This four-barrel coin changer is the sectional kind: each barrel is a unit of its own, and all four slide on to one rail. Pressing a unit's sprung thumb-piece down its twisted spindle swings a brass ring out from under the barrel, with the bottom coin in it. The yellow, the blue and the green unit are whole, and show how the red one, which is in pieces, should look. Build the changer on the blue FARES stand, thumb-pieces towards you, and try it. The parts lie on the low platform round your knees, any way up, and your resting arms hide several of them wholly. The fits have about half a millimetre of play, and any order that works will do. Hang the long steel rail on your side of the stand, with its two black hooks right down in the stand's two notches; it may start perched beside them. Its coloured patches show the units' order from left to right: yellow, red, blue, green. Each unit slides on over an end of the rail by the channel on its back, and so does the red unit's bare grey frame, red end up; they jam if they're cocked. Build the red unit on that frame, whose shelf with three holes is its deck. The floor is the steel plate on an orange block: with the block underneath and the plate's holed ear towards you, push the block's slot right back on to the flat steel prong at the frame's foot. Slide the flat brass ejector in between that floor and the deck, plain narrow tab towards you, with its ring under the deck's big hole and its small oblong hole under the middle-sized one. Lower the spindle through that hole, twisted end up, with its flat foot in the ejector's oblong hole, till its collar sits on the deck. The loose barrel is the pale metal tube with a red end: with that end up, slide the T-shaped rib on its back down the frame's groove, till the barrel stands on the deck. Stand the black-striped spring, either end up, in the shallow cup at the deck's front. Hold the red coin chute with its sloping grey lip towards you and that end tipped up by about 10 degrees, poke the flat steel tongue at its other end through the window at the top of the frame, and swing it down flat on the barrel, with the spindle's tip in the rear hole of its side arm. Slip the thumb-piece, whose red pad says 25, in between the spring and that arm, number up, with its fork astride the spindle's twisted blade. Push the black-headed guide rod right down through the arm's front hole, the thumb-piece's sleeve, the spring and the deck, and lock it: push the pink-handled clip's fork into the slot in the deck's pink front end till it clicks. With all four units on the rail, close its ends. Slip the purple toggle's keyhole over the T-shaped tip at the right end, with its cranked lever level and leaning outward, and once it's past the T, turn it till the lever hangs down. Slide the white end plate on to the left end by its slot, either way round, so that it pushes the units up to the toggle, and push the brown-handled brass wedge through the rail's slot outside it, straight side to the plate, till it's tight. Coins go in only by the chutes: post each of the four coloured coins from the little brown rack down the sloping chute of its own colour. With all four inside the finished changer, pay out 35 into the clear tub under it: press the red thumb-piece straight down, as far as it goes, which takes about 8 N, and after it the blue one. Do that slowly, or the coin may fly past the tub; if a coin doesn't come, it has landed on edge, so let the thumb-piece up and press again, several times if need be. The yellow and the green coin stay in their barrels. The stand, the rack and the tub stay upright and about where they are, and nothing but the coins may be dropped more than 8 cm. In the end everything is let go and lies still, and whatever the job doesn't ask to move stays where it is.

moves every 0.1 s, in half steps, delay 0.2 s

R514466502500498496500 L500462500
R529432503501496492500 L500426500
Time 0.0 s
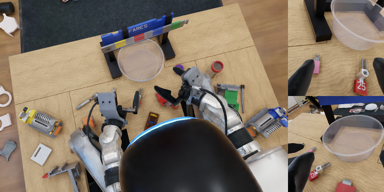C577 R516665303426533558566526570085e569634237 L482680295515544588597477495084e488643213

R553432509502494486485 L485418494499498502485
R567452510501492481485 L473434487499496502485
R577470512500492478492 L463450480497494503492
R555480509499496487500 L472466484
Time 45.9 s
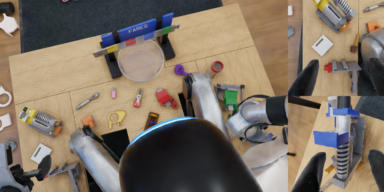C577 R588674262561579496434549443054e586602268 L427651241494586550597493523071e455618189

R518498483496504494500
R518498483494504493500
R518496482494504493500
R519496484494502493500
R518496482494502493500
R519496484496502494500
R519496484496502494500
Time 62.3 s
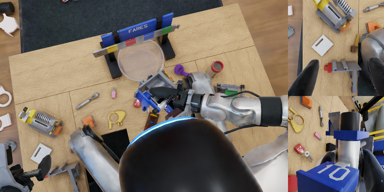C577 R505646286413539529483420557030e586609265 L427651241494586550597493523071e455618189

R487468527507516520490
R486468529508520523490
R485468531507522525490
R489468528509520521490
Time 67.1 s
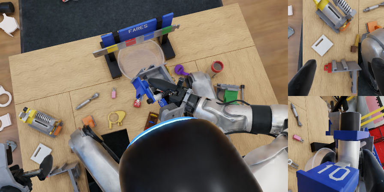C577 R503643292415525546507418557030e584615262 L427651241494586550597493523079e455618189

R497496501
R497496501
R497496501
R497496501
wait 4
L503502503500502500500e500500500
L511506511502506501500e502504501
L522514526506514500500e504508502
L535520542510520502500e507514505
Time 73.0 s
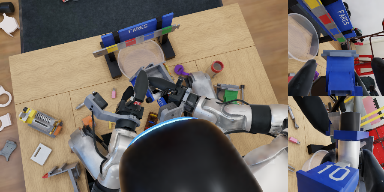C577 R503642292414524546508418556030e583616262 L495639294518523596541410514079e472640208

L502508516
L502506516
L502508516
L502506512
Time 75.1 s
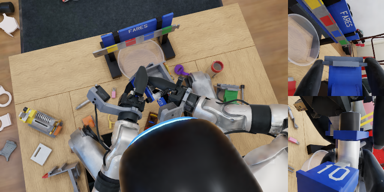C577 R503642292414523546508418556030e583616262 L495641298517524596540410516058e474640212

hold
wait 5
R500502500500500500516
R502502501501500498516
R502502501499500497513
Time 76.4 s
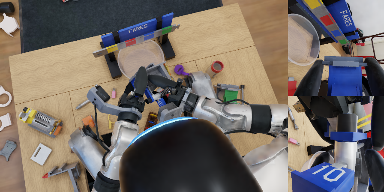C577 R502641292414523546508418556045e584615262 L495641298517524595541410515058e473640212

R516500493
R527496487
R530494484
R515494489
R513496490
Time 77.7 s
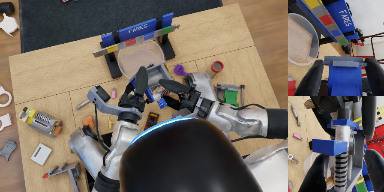C577 R510639288414523546508417555045e589609259 L496640298518524596541410515058e474640212

R503506497
R505506498
R505506498
R505506498
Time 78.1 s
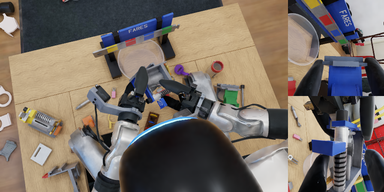C577 R510639288414523546508417555045e590608259 L496640298518524596541410515058e474640212

R503506497
R503506497
R505508498
R505508498
R505508498
R505508498
R505508498
R505508498
R504506500
R503504499
R503504499
R503504499
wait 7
L479502504500494515490
L456504506499488530490
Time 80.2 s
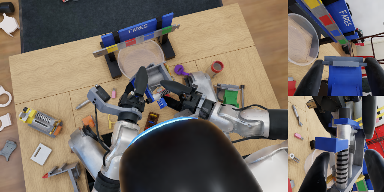C577 R511640288414523546507417556045e590608259 L496640298518524596541410515058e473640212

L439502505499482540490
L433498505500478543490
L432492502500478541490
L432486502503478540490
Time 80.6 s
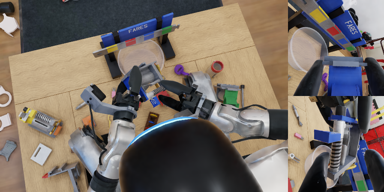C577 R511640288414523546507417556045e590608259 L487641299505528596556420520058e471639212

L428482501503476540490
L429476499503474540490
L426472496503472540490
L425468493505472541490
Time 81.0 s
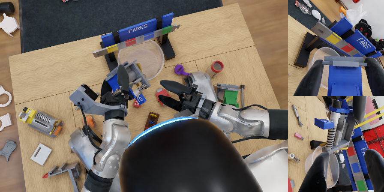C577 R511640288414523546507417556045e590608259 L475640299484527595572437530058e467638213

L424466495503472540490
L424466495503472540490
L425470499499474540490
L425476504493474543490
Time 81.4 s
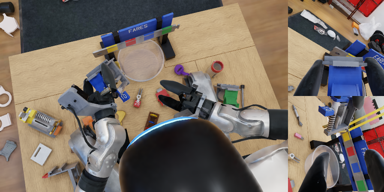C577 R511640288414523546507417556045e590608259 L463635298465520592580454540058e464636215

L429492516482480538490
L433506527475484535490
L444526536465492527490
L455542540458498518490
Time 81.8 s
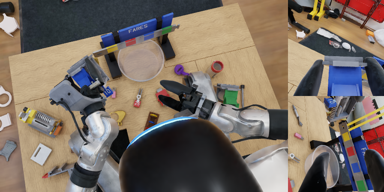C577 R511640288414523546507417556045e590608259 L454633301455519587583474549058e461634219

L471548538456504508490
L480550533456506502490
L484534519470504501490
L487528516470504499490
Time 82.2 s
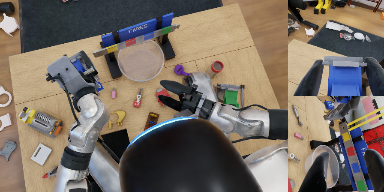C577 R511640288414523546507417556045e590608259 L451641309457539582587493549058e458629228

L491524516471506497490
L489516515477504497490
L492516510476506496490
L494514508476506495490
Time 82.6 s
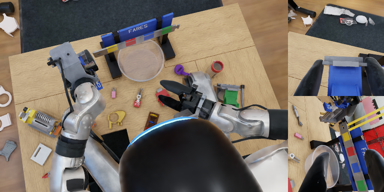C577 R511640288414523546507417556045e590608259 L451645312462551577589498545058e457626233

L496510509476506495490
L494506504484502496490
L497502503484504496490
L499498502484506496490
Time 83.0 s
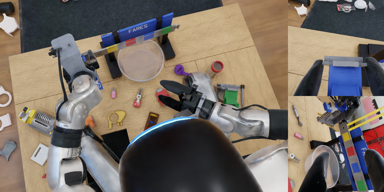C577 R511640288414523546507417556045e590608259 L453648313469563571592501539058e457622238

L503498503481508494490
L501498503485506494490
L495498502491502496490
L489494500
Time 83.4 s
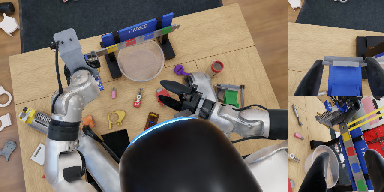C577 R511640288414523546507417556045e590608259 L455649313476571566594501533058e457620240

L488490502
L488488504
L488486504
L488486504
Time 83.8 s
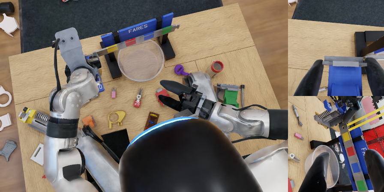C577 R511640288414523546507417556045e590608259 L455650313477572565595501532058e457619241

L488486504
L488486504
L487486505
L488490504
L490494503
L491494501
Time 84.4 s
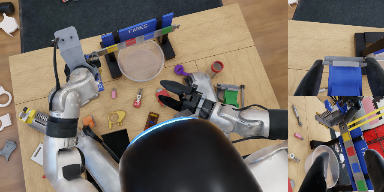C577 R511640288414523546507417556045e590608259 L455649313477572565594501533058e457619241

L491494501
L493496501
L491496501
L491494501
L493494501
L491496501
L491496501
L493494501
L491496501
L491496501
L491496501
L491494501
L491496501
L493496501
L493496501
R493504495488502508540 L495496502
R486508492473504517540 L496494500
R481510488465506522527 L496494500
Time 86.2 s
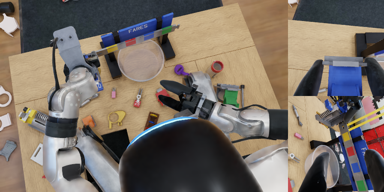C577 R510640288414523546510420559068e589609258 L454649313476572565594501533058e457619241

R481510488464508524508 L495494502
R479506487464508524500 L497496503
R480506490464508524500 L497496501
R480504490464506524500 L496496500
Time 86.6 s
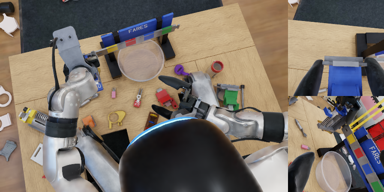C577 R507641286413520545522434572085e588613257 L454649313476572565594501534058e457619241

R481504492463506526500 L496496500
R481500492463508526500 L497496501
R481500494463510526500 L496496500
R480498496463510526500 L497496501
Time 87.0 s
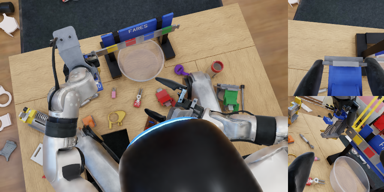C577 R504642284413516546536458583085e585618255 L454649313476572565594501534058e457619242

R482498497463508526500 L497496501
R483498499465508527500 L497496501
R484496502465510527500 L497496501
R483496504465512527500 L497496501
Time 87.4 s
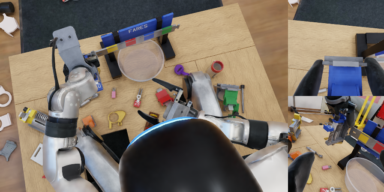C577 R501642284413513547544479587085e583622253 L454649313476572565594501534058e457619241

R483496504465512527500 L497496501
R485498505465512527500 L497496501
R487498505466512525500
R487500505466512525500
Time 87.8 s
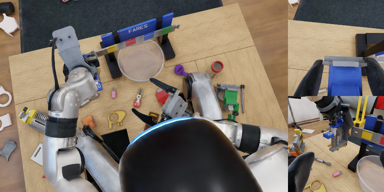C577 R498641285415510552552505585085e580626250 L454649313476572565594501534058e456619241

R486500507466514525500e476524475
R486504507465514527500
R488504508466514525500
R488506508467514523500
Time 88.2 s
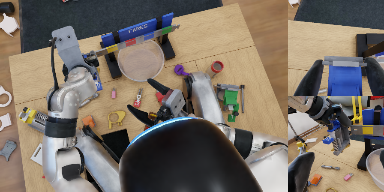C577 R496642286419509558557533575085e575630246 L454648313476572565594501534058e456619241

R488506508464514524500
R488510508464516524500
R489514506463516522500
R490516504466516521500
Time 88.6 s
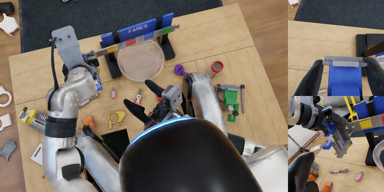C577 R494644288424511564558555560085e571633243 L454648313476572565594501534058e456619241

R490514503469514518500
R491512501477510514500
R492510499478508512500
R490512498478508512500
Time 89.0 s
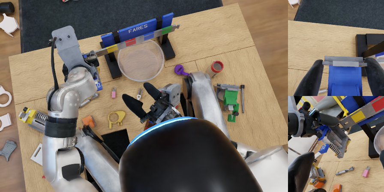C577 R493647289428515568557568545085e568634240 L454648313476572565594501534058e456619241

R488512497477510514500
R491508496483506510500
R493502495491502505500
R493498495
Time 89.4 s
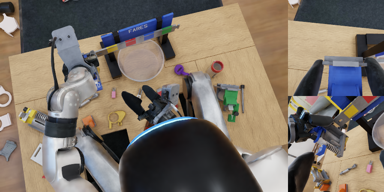C577 R492650289431520570555577532085e565635239 L454648313476572565594501534058e456619242

R493496495
R492494493
R492494493
R492494493
R492494493
R492494493
R492494493
R492494493
R493496495
R495498496
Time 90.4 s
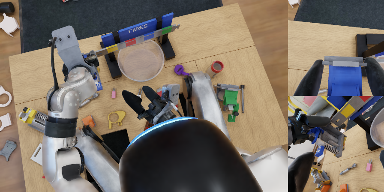C577 R493649289432520570555578531085e565635238 L454648313476572565594501534058e456619242

R495498496
R497498497
R496498498
R496498498
R496498498
R496498498
R496498498
R496498498
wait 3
L504498502504498500490
L507494505508498501490
L507496503506498500490
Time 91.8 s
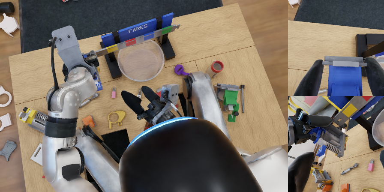C577 R492649289431520570554578531085e565635238 L454648313475571566594501534058e456619241

L504502500
L501506498
L501508498
L501508498
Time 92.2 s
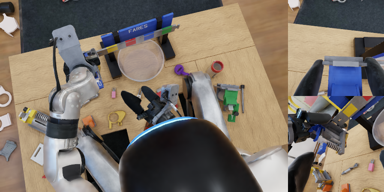C577 R492649289431520570554578531085e565635238 L454647314475569568594500535058e457619241

L501508498
L502508496
L502508496
L501506498
L501504498
L501504498
L501504498
L501504498
L501504498
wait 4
L504500502
L506500502
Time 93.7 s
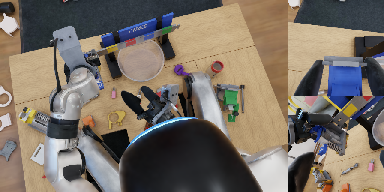C577 R492649289431520570554578531085e564635238 L455648314475569567594500535058e457620241

L507500503
L506500502
L507500503
L509500504
L509500504
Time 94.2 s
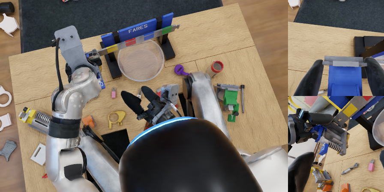C577 R492649289431520570554578531085e564635238 L455648314474569567594500535058e457620242

L509500504
L509500504
L507500503
L506500502
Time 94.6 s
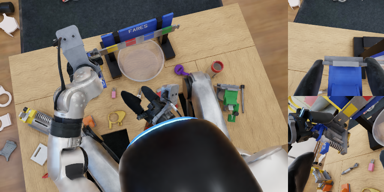C577 R492649289431520570554578531085e564635238 L456648315474569567593500536058e458620242

hold
hold
hold
L508500501499502497490
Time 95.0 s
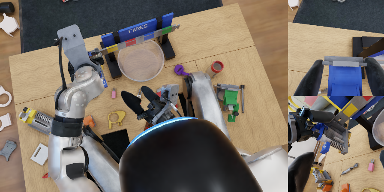C577 R492649289431520570554578531085e564635238 L457648315474569567593501536058e458620242

L514500503500504496490
L516500504502504496490
L517500505502504494490
L519498506502504494490
